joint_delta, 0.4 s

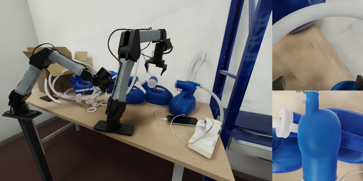R joints -31 110 118 -86 -18 -27, 364 -468 232, 33 16 -93, -1 -98 -18, 98. L joints -66 129 94 -7 -56 -87, 348 -134 117, 92 -5 -38, 26 -65 71, 73. Camera -431 -527 369, 92 22 -33, 23 -97 0

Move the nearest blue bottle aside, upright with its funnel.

L506454447513511517513
